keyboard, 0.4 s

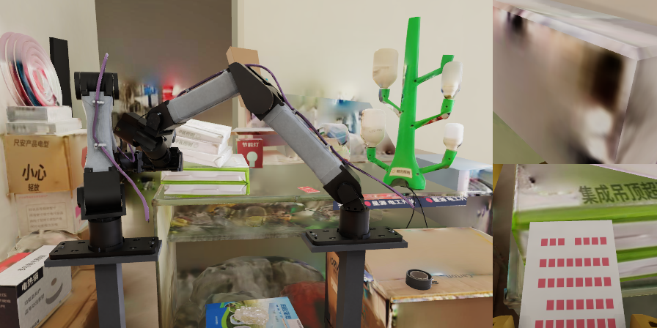R -232 197 1030, 0 50 87, 100 0 0, 45. L -295 200 1160, 77 8 63, 63 -3 -77, 0. Camera 315, 0 18 98, 100 0 0

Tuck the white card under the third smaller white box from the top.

R> d2 f6 w14 x3 L> r1
